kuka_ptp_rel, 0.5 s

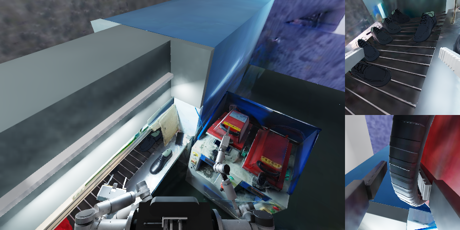R joints 125 -78 -109 -96 -53 49 144, 615 -415 389, 88 -41 23, 19 -13 -97, 34. L joints -125 -128 -38 -124 127 -110 -47, 331 401 174, 94 -1 -35, -12 -95 -29, 92. Camera -52 8 1267, 68 0 -73, 0 -100 0

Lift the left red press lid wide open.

R: PTP_REL {A1 0.73, A2 -0.06, A3 1.04, A4 -0.99, A5 3.68, A6 0.89, A7 -3.53}
R: GRIP(0.0)
